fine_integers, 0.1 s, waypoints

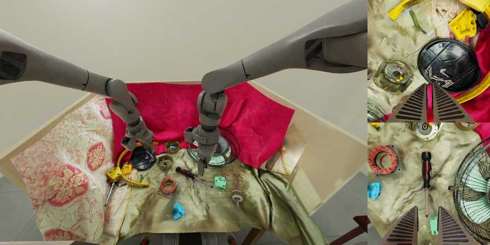R 285 -67 93, 0 0 -100, 86 -51 0, 44. L 428 205 76, 26 -13 -96, 46 89 1, 10. Base. Camera -118 25 614, 84 0 -54, -1 -100 0
28517,-6663,9336,-27316,-15516,34,4397,42831,20533,7609,6800,27768,-889,1047,0,0,0

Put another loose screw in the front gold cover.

28556,-6624,9334,-27270,-15563,-40,4482,42907,21203,7682,6266,27826,-895,1022,-1,6,7
